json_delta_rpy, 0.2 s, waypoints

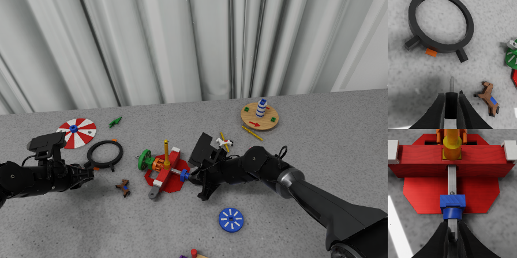R 383 -71 27, 32 60 -74, 88 -47 0, 8. L 387 199 75, 50 -33 -80, -13 -94 31, 10. Camera 2 -30 654, 66 -7 -75, -10 -99 0

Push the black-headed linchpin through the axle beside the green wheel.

{"right": {"position": {"x": -0.1, "y": -0.1, "z": 0.2}, "grip": 0.04}, "left": {"position": {"x": 2.4, "y": -2.0, "z": 15.6}, "rotation": {"roll": -12.0, "pitch": 9.9, "yaw": 12.6}, "grip": 0.00}}
